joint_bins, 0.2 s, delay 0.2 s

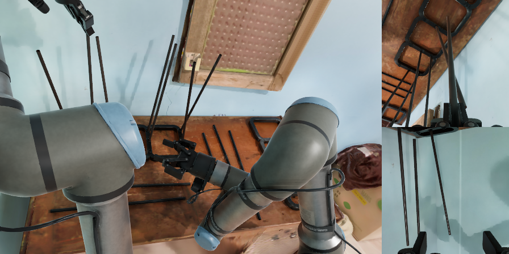R joints -43 -123 -137 81 103 180, 436 45 254, 50 87 0, -87 50 0, 67. L joints -73 -112 -45 -106 64 251, 695 258 498, 23 -35 -91, 83 55 0, 11. Camera -110 198 920, 67 -28 -69, -20 -96 20

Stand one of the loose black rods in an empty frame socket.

128 128 128 128 128 128 193 130 124 132 126 128 129 0
